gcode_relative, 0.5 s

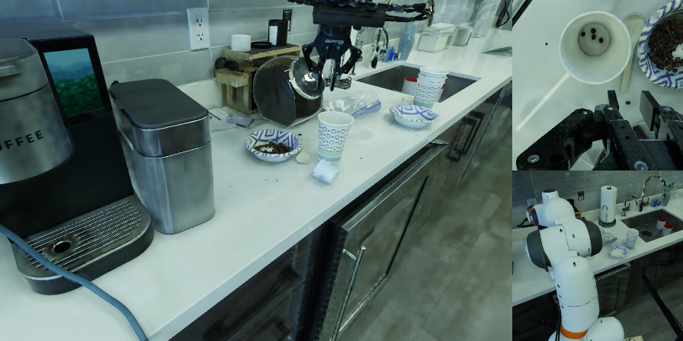R 653 75 184, 2 0 -100, 54 84 1, 29. Camera 91 566 404, 74 -40 -55, -46 -89 2

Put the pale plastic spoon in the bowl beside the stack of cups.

G91 G1 X24.0 Y2.8 Z-57.2 A0.1 B0.0 C-3.2 S28.9
